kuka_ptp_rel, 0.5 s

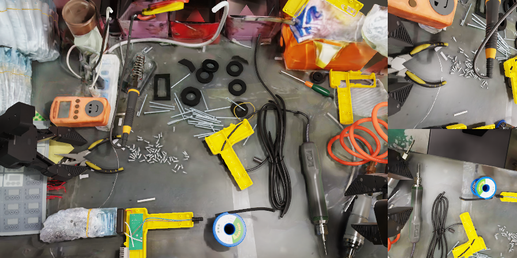R joints -20 -150 21 -155 -61 4 38, 239 -243 205, 6 20 -98, 98 16 10, 44. L joints 116 92 90 -107 39 6 -50, 353 289 25, 10 -61 -79, -98 -20 3, 59. Camera 161 22 749, 35 2 -94, 5 -100 0

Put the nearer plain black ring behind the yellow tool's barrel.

R: GRIP(44.1)
L: PTP_REL {A1 -0.96, A2 -2.55, A3 0.88, A4 -3.81, A5 0.57, A6 2.03, A7 -0.46}
L: GRIP(60.0)
